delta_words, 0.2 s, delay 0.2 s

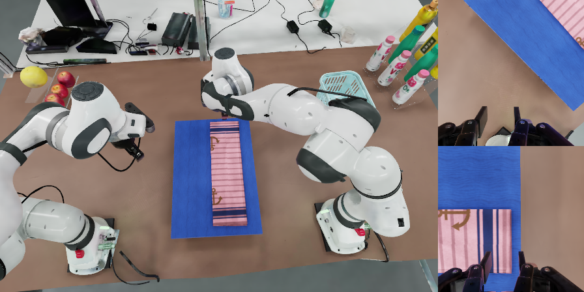R 3 961 654, 0 100 -1, -5 1 100, 40. L -312 803 378, 0 100 0, 74 0 -67, 40. Camera 1134, -2 89 45, 100 2 0

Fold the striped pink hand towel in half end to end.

R left 2 down 48 near 1 tipaway 2 close 1 L close 1
